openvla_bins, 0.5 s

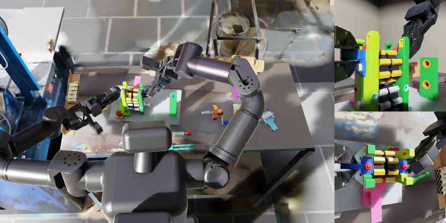R -89 -86 1360, -50 42 76, 9 -85 52, 9. L -233 -95 1371, 77 -54 34, 0 52 85, 19. Camera 1276, 0 -52 -85

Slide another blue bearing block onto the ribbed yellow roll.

128 128 128 128 128 128 71 128 128 129 128 128 128 97
